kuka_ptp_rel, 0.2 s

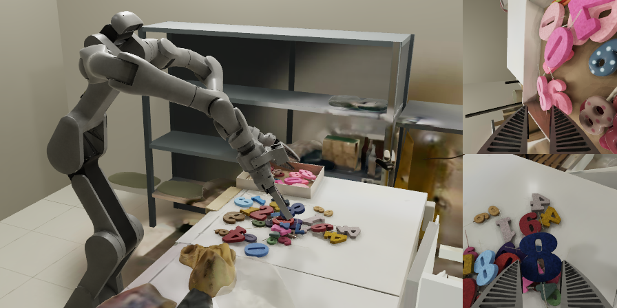R joints 54 -49 -124 -88 110 -36 -10, 669 -205 99, 46 21 -86, 42 -91 0, 65. L joints 7 73 85 -135 -15 69 26, 574 307 58, 86 14 -50, -49 -8 -87, 37. Camera 1018 -1670 832, -32 88 -34, 94 34 0

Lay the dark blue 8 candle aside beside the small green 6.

R: PTP_REL {A1 -1.60, A2 -0.79, A3 0.73, A4 3.59, A5 -6.69, A6 -0.70, A7 6.18}
R: GRIP(60.3)
L: GRIP(38.1)
